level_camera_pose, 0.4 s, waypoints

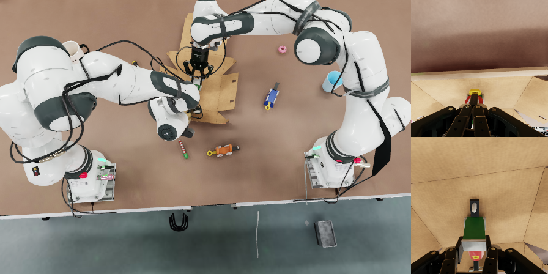R -56 1077 618, -13 85 -52, 97 0 -24, 38. L -84 1094 517, 17 73 66, -97 -1 25, 1. Camera 1139, -1 95 31, 100 1 0
R486769405487585448597500476038 L479774379517573566403499525001

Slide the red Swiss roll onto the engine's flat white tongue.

R486769405487584448597500476000 L481774385516574565403499526000
